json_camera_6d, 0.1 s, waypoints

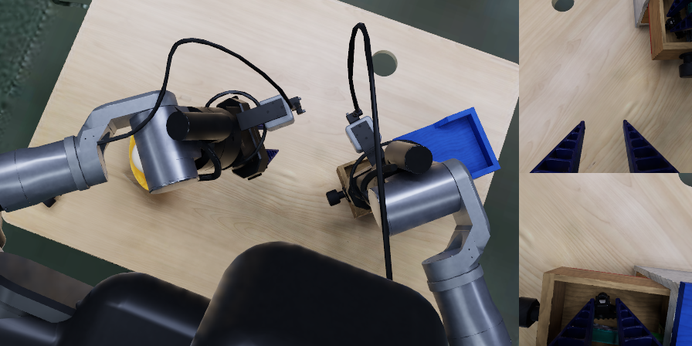R 186 0 1153, -12 -16 98, 88 -48 3, 23. L 17 -55 1117, 54 -6 84, 34 93 -15, 41. Camera 1226, 0 -16 -99
{"right": {"position": [0.186, 0.000, 1.153], "rotation": [-0.467, -0.863, -0.192, 0.877, -0.480, 0.027], "gripper": 0.023}, "left": {"position": [0.017, -0.055, 1.117], "rotation": [0.769, -0.366, -0.524, 0.339, 0.929, -0.152], "gripper": 0.041}}

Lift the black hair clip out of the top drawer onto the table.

{"right": {"position": [0.181, 0.001, 1.152], "rotation": [-0.469, -0.861, -0.195, 0.875, -0.484, 0.035], "gripper": 0.009}, "left": {"position": [0.017, -0.054, 1.117], "rotation": [0.770, -0.366, -0.523, 0.339, 0.928, -0.151], "gripper": 0.042}}
